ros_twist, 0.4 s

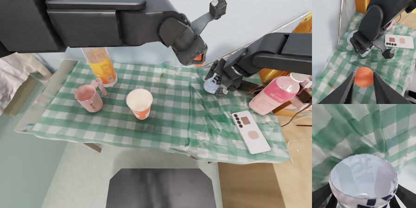R 582 -213 70, 26 23 -94, 44 83 33, 70. L 538 -99 242, 21 -64 -74, -95 -30 -1, 32. Base. Camera 220 23 521, 50 0 -87, 0 -100 0

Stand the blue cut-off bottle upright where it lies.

right_twist: {linear: {x: 0.001, y: 0.000, z: 0.012}, angular: {x: 0.57, y: -0.27, z: -0.38}}
right_gripper: {position: 0.064}
left_twist: {linear: {x: 0.008, y: -0.013, z: -0.026}, angular: {x: -0.05, y: -0.02, z: 0.01}}
left_gripper: {position: 0.026}
cmd_vel: {linear: {x: 0.000, y: 0.000}, angular: {z: 0.000}}
